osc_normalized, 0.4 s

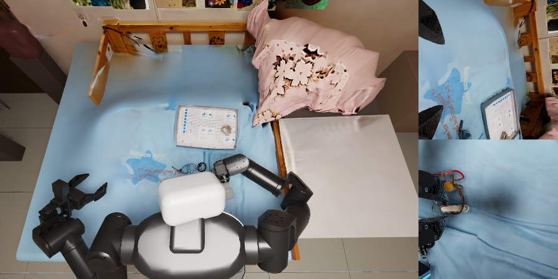R 346 -93 64, 20 7 -98, -31 95 0, 24. L 272 436 279, 76 -34 -56, -39 -92 2, 92. Camera -1 -46 1320, 40 -1 -91, 0 -100 1

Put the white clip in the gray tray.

[0.013, 0.007, -0.048, 0.000, 0.000, 0.000, 0.48, 0.000, 0.000, 0.000, 0.000, 0.000, 0.000, -1.00]
